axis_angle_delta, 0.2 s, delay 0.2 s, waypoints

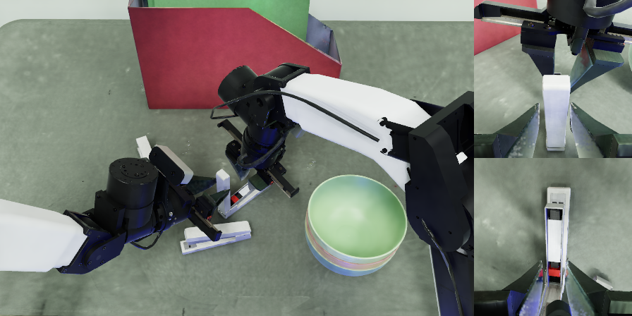R 339 -14 56, 8 16 -98, -73 -66 -17, 18. L 303 35 86, 61 -67 -42, -74 -68 0, 27. Camera -111 -6 691, 62 1 -78, 2 -100 0

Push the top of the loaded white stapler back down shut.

right position: 0.3 0.2 0.3; rotation: 0.71 -0.36 -0.61 1.1; gripper: 1.8
left position: 0.0 -0.1 0.0; rotation: -0.36 -0.25 -0.90 0.7; gripper: 2.5
